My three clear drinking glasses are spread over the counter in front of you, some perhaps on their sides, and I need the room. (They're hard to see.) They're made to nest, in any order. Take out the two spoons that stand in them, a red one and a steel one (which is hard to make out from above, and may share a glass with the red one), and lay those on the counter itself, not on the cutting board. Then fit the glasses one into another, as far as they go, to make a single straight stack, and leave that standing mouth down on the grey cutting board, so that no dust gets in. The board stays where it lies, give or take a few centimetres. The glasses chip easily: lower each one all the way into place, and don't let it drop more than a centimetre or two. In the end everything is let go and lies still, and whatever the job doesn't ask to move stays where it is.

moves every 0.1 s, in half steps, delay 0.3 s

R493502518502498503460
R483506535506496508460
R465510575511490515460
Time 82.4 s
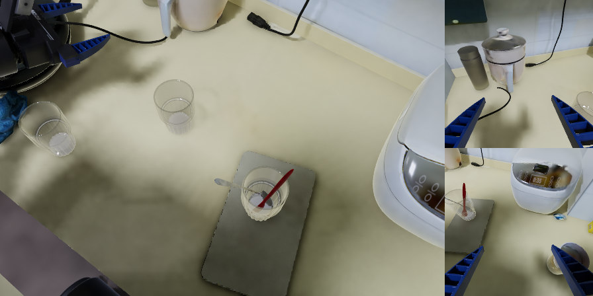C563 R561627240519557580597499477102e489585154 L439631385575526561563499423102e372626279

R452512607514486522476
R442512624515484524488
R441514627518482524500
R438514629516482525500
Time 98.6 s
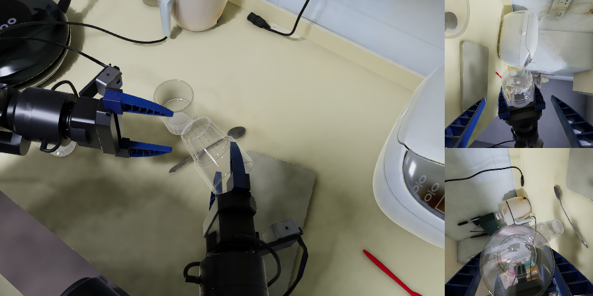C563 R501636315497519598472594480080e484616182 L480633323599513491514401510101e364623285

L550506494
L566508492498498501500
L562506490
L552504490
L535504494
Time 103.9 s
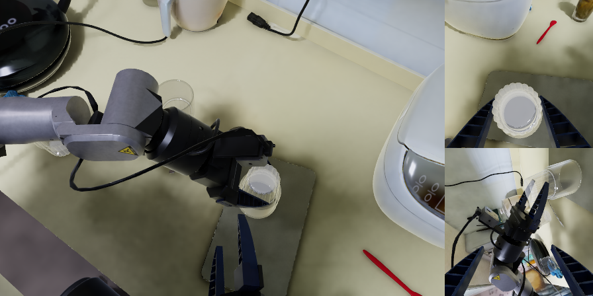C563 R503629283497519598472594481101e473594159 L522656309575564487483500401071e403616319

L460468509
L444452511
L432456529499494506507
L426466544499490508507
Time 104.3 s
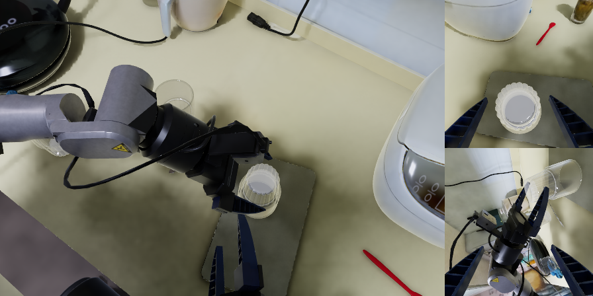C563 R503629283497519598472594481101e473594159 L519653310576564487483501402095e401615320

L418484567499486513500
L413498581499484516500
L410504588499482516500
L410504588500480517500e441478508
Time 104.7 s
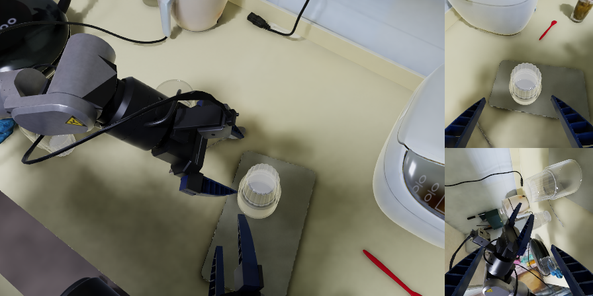C563 R503629283497519598472594481101e473594159 L503645319573568491489499401102e389611325

L410506588500478517500e445478506
L412504586501478514500
L414504582501480514500
L418504577501482514500
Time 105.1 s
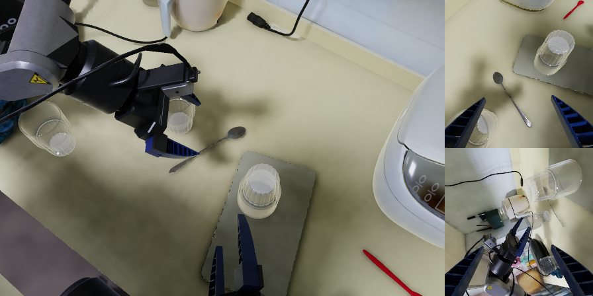C563 R503629283497519598472594481101e473594159 L485645337565576501504498400102e377605329

L441506558500486510500
L461504535500490507500
L482504513
L492504503
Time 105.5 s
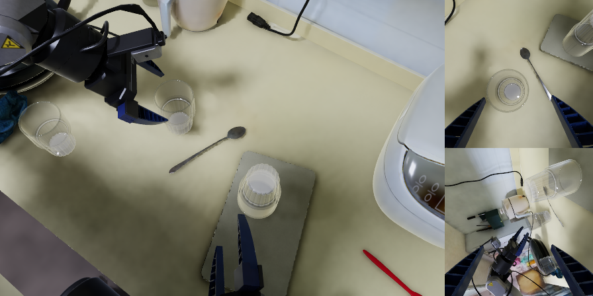C563 R503629283497519598472594481101e473594159 L471645351559581509515500401102e369600330

L496504501e495492504
L496504501e495492504
L496502498
L498502497
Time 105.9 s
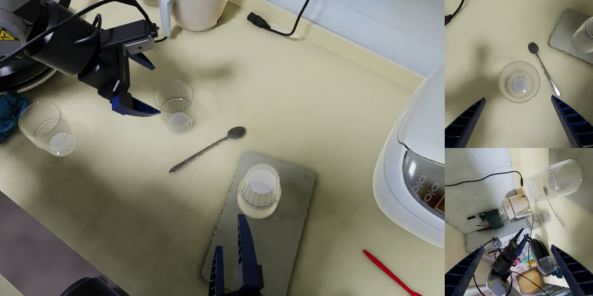C563 R503629283497519598472594481101e473594159 L468645355557582511518500402102e367599330

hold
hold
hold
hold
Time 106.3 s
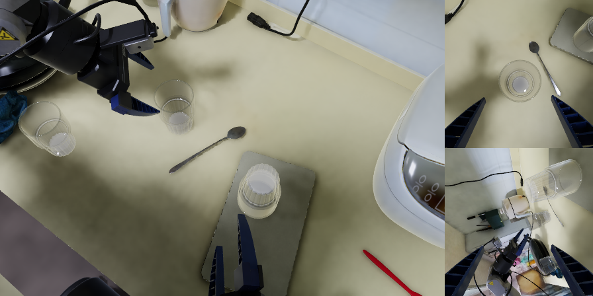C563 R503629283497519598472594481101e473594159 L467646355556582511518500402102e367599330

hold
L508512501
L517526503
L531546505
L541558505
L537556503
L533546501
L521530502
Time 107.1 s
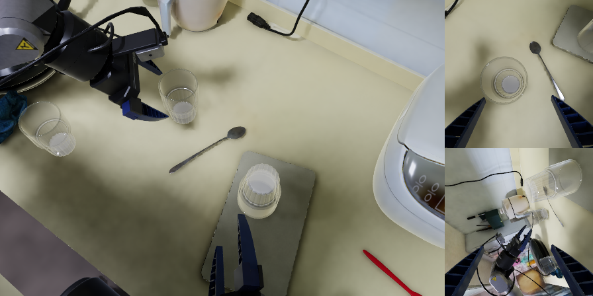C563 R503629283497519598472594481101e473594159 L472652356556582511518500402102e370601330

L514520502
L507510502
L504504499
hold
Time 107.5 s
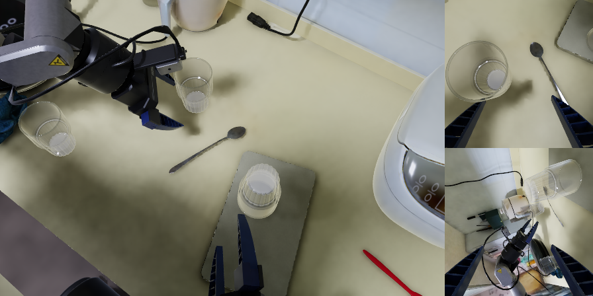C563 R503629283497519598472594481101e473594159 L477661356556582510518500402102e376605329

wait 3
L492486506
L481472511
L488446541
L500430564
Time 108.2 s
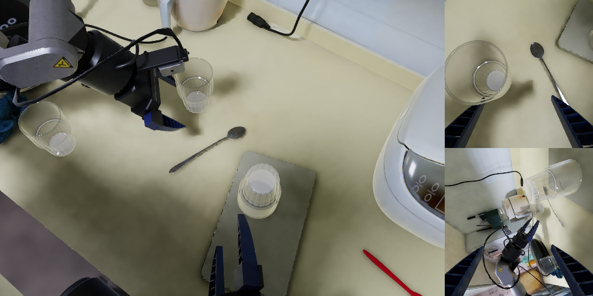C563 R503629283497519598472594481101e473594159 L478661356556582510518500402102e377605329

L517448567
L525480551
L533522525
L540546511
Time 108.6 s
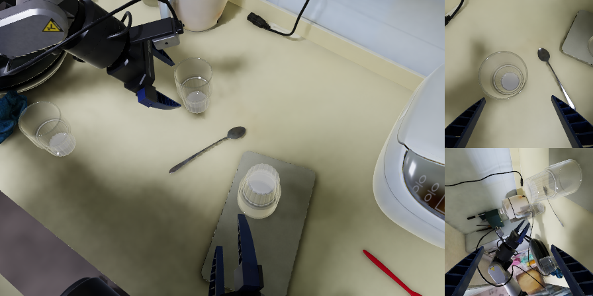C563 R503629283497519598472594481101e473594159 L477651364556582510518500402102e378601333

L534552502
L530542503
L520530503
L511518502
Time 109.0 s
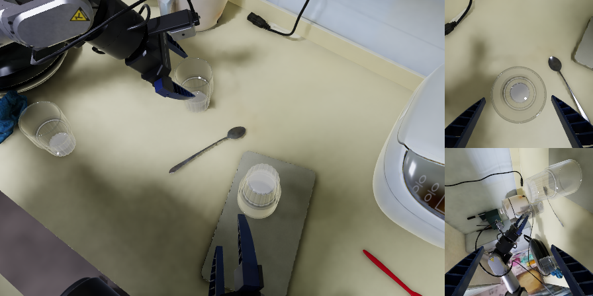C563 R503629283497519598472594481101e473594159 L484656370556582511518500402102e385601335

L504508502
hold
hold
hold
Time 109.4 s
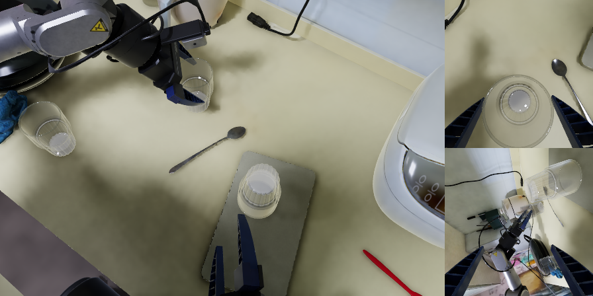C563 R503629283497519598472594481101e473594159 L487661370556582510518500402102e390603334

R495492511504496495500 L500500500500500500460
R493482520509490489500 L500500500500500500460
R485460543522482476500 L500480500500500500460
R482444560532476466500 L500460500500500500460
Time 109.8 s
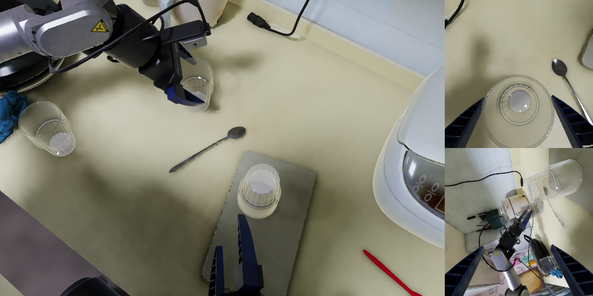C563 R502629283496519598473594481101e474595160 L487661371556582510518500402095e390603334

R481438569537474466500 L504430485494492485460
R481438569539476465500 L503412470486482473460
R488454551530484473500 L496420446471472460490
R492470533519492486500 L495426432461464447490
